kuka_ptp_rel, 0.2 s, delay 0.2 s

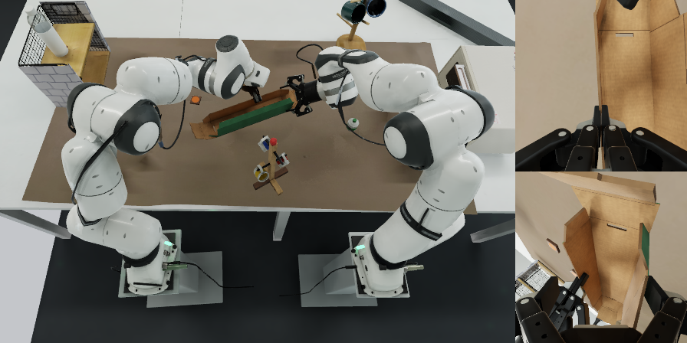R joints 25 14 -4 -125 86 139 8, 546 -72 73, 19 77 -62, -76 -28 -58, 88. L joints -18 21 -20 -113 -2 149 40, 564 28 60, 15 -26 -95, -94 -35 -5, 4. Camera -203 21 1079, 40 0 -92, 1 -100 0

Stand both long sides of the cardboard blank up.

R: PTP_REL {A1 -0.04, A2 1.14, A3 -0.43, A4 1.88, A5 -4.32, A6 -1.67, A7 5.49}
L: PTP_REL {A1 0.10, A2 0.02, A3 0.08, A4 0.04, A5 0.02, A6 0.03, A7 0.11}
L: GRIP(0.2)
